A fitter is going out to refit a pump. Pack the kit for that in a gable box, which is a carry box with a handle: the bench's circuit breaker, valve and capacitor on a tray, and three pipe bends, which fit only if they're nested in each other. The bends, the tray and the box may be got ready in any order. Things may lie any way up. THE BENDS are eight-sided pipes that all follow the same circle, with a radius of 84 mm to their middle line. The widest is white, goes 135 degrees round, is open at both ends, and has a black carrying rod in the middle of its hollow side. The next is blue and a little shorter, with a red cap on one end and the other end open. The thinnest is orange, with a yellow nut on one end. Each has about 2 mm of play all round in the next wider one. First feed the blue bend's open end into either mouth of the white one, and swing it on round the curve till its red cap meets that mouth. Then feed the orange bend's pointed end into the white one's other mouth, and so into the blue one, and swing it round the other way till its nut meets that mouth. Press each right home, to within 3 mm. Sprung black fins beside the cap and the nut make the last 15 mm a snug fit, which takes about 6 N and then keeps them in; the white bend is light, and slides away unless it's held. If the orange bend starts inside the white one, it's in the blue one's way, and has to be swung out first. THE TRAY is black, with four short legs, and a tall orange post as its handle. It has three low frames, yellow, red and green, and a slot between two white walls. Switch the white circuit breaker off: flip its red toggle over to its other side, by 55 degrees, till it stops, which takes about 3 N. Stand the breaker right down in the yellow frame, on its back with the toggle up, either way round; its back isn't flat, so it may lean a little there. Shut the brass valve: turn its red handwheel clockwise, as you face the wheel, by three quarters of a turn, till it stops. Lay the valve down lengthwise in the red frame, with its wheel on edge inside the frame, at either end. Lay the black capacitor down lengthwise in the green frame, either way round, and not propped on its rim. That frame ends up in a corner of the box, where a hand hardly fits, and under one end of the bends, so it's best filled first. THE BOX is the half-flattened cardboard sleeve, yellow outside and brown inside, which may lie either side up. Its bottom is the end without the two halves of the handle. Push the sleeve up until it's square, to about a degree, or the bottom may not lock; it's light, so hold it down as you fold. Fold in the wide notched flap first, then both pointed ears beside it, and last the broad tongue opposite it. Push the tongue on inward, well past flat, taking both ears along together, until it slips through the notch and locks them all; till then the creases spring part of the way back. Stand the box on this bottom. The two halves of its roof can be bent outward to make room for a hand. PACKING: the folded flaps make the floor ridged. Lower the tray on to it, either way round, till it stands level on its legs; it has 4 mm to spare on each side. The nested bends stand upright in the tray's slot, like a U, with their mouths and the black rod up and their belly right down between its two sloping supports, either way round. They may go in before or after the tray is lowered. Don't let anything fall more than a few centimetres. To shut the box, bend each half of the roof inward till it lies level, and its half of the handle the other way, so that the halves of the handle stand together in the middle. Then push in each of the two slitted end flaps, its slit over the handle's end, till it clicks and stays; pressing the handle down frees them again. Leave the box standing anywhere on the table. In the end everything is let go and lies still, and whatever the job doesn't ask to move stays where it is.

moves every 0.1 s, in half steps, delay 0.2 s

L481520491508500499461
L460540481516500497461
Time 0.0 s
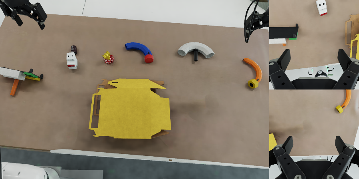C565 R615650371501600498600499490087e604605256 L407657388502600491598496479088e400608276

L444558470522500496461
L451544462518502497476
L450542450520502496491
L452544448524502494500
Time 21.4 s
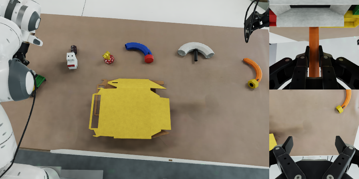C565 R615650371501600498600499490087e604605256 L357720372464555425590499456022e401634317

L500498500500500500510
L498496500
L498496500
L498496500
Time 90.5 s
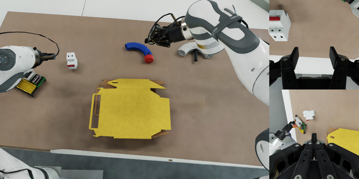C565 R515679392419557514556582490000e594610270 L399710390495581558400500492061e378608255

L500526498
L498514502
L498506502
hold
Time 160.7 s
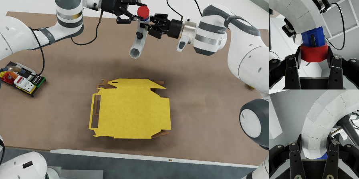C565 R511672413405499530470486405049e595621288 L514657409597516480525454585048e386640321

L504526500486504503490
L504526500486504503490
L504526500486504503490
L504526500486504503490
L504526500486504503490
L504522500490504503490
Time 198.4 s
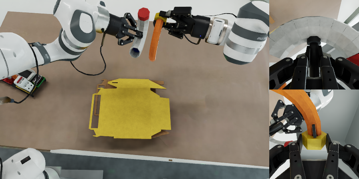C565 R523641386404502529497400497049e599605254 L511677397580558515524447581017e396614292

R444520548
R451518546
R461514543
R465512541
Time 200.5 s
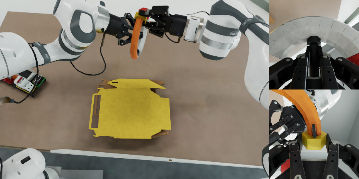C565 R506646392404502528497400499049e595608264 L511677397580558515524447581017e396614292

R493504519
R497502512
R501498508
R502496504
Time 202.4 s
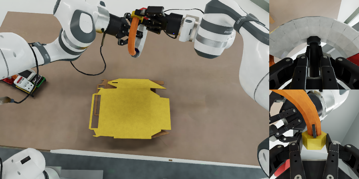C565 R503647395405503530492402482049e594609266 L511677397580558515524447581017e396614292

R505498462517502493490
R505498458523500492490
R507500455527500492490
R507502455529500492490
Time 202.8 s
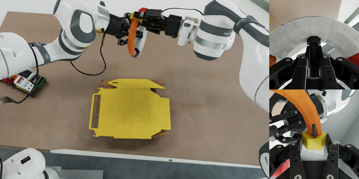C565 R502647393405503530488405473049e594608264 L511677397580558515524447581017e396614292

R504504454529500490490
R504504452529500490490
R504502452531500490490
R504504452531502490490
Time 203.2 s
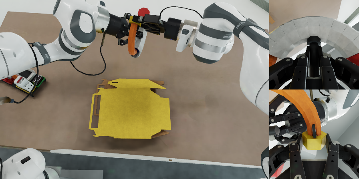C565 R502648390405503531484410458049e594607262 L511677397580558515524447581017e396614292

R506504453531502490490
R507502459521502492490
R509502461520500494490
R507504463522500494490
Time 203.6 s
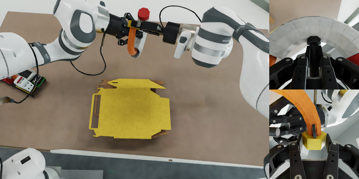C565 R500650387405502531480419445049e594607260 L511677397580558515524447581017e396614292

R507504465520500494490
R507504463521500492490
R509504463523500492490
R512504467521500492490 L504500498
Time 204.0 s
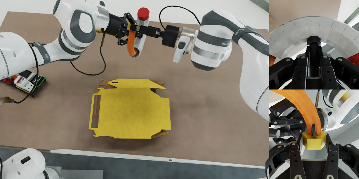C565 R500651385405502531478425437049e594606259 L510677398580558515524446581017e396614292

R514504473516502495490 L504500496
R517502481510502497490 L504500496
R517500485506502498490 L504500496
R517500487 L504500496
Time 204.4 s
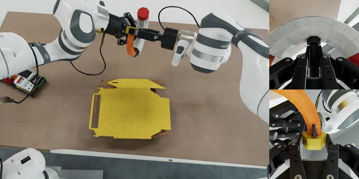C565 R499651382405502530477431431049e595606257 L510677398580558515524446581017e396614292

R517500487 L504500496
R517500487 L504500498
R517500487 L504500498
R517500489
R515500493
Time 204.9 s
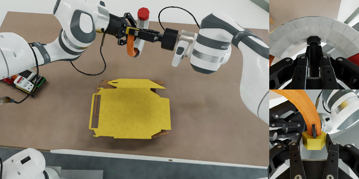C565 R499651381405502530476432430049e595606257 L510677397580558515524446581017e396614292

R512498497
R504496496 L494500504
R496498494 L494500504
R494498494 L494500504
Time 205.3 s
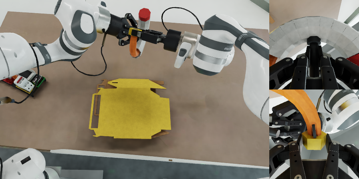C565 R502652381405502532475434430049e595605255 L511677397580558515524446581017e396614292

R494498494 L494500504
R495504488508498499490 L494500504
R496510480518498497490 L494500504
R494516474530498494490 L494500504
R492520471537498491490 L496498502
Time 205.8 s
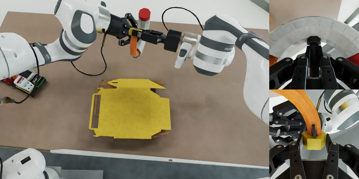C565 R502652381405502532474436428049e596605255 L511678397580558515524446581017e396614292

R490522469541498489490
R488524469541496489490
R488526471541496489490
R488528475541496489490
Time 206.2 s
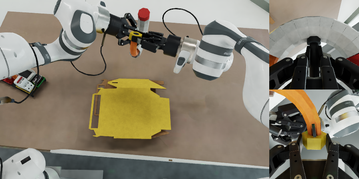C565 R502655378406501533471453417049e596605254 L511678397580558515524446581017e396614292

R488528477541496489490
R488530479541496489490
R489530485541498489490
R489532487541498489490
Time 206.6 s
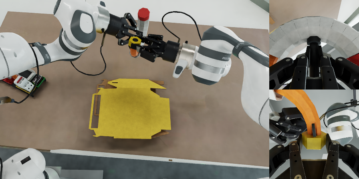C565 R501659375405500532469474409049e596605253 L511678397580558515524446581017e396614292

R489532491543498489490
R488532495543496489490
R488534501543496489490
R488534505541496491490
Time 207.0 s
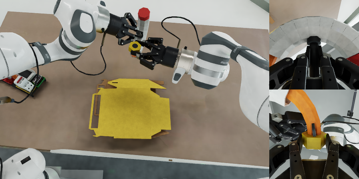C565 R501665372405500532468502405049e595605253 L511677397580558515524446581017e396614292

R489536509541496491490
R489536513541496491490
R491534515543496491490
R493534517543496491490
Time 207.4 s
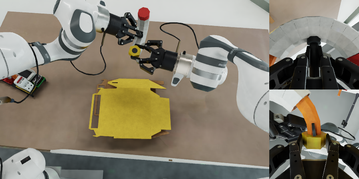C565 R501670372405501532469526408049e595606255 L511677397580558515524446581017e396614292

R491524515530496496490
R491522517526496498490
R491520517524496496490
R491520519524496496490
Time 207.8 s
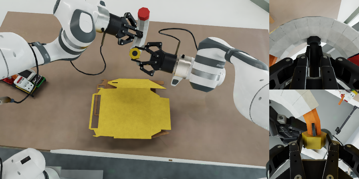C565 R502674372405500532472547416049e594606259 L511677397580558515524447581017e396614292

R492518521524496496490
R492518521524494496490
R492518523526494496490
R490516523522494498490
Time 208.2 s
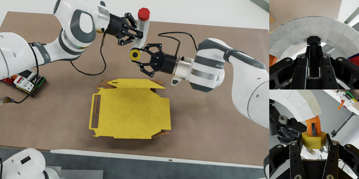C565 R502677373405500531475559423049e594607260 L511677397580558514524447581017e396614292

R487512519514494499490
R487508519506494502490
R487504517
R489504517
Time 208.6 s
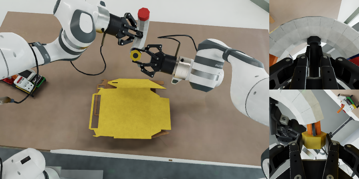C565 R502679374405499531476567429049e594607262 L511677397580558515524447581017e396614292

R489504515
R489504515
R489504515
R489504515
R489504515
R489504515
R491504513 L502502498
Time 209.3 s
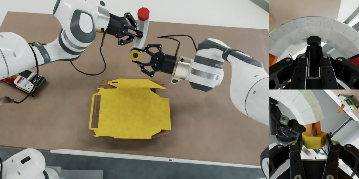C565 R502679374405499531476567430049e594608263 L510677397580558515524446581017e396614292

R492506507 L504502496
R494504500 L504502496
R496502498 L506500496
R498502496 L506500496
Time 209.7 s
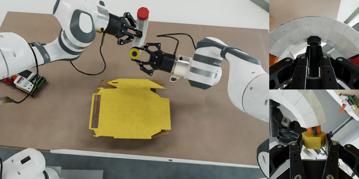C565 R501679376405497530476568431049e593609266 L510677398580558515523446581017e396614292

R498502496 L506500496
R498502496 L506500496
R498502496 L506500496
R498502496 L506500496
R498502498 L506500496
R496500498 L506500496
L504498496
L504498498
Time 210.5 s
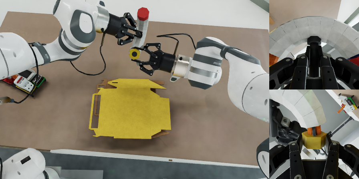C565 R501679376404498529477568431049e593609266 L510678398580558515524446581017e396614292

R494502500500500500490 L504498498
R492504503504502498490 L504498498
R490506505508502497490 L504498498
R488508507512504495490 L504498498
R488508507510504497490
R490504507508504497490
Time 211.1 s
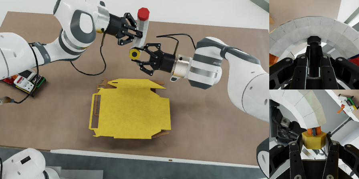C565 R501680376404498529478570432049e593609266 L510678397580558515524446581017e396614292

R490502507504504500516
R490500505502504500516
R490500505502504500516
R490500505502504500512
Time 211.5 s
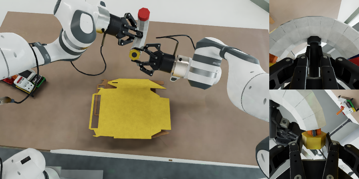C565 R501680376404498529478572434051e593609267 L511678397580558515524446581017e396614292

R490502503 L495496508
R492502503 L493496511
R492502501 L493498511
R492502501 L493498509
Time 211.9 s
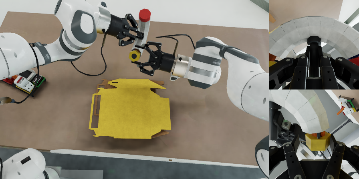C565 R501680377404498529478572434065e593609267 L511678396580558514525447581017e396614292

R492502501 L493498509
R492502501 L493498509
R492502501 L493498509
R491494491504502498500 L493498509
R490486479510500495500 L495498508
R492478469512500493500 L495498508
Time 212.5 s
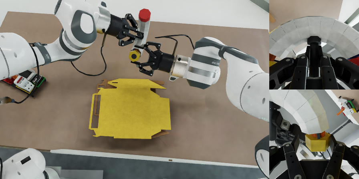C565 R500680377405498530478573435065e592609267 L511678396580558514525447581017e396614292

R495470462514498493500 L496498506
R497464456514498493500 L498498504
R500462450515498493500 L498498504
R507472455512500493460
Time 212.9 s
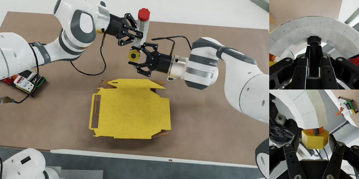C565 R497679375404499529481577439065e592609265 L511678397580558514525447581017e396614292

R511484461506500494460
R516490471502500496460
R516496475502500498461
R514498477500500498476
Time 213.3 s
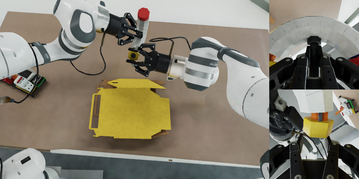C565 R496675372404500528483580443041e593607262 L510677397580558515524447581017e396614292

R514498479500500498485
R514496479500500498495
R513494481
R513494481
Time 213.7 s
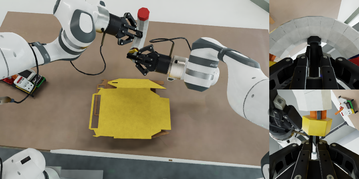C565 R496676371404500528483581443009e593607261 L510677398580558515524447581017e396614292

R513494481
R513494481
R513494481
R513494481
R511494485
R512504499
R513516515
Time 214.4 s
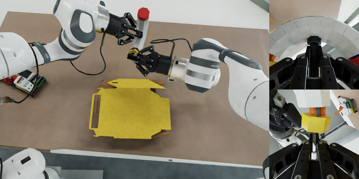C565 R497675370404500528483581443009e593607260 L510677397580558515524447581017e396614292

R514524527
R515532537
R513538543 L497492488498500500490
R510540549 L494484476496500500490
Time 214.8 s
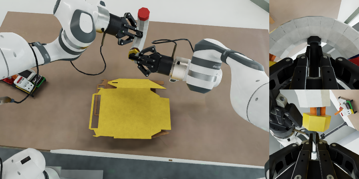C565 R499675370405501530483581443009e594607259 L511677397580558515524446581017e396614292

R506540552502494502500 L489478467494500502490
R509546560 L487476457490500503490
R515556569 L488474445488500505490
R520562573 L487478441489500509490
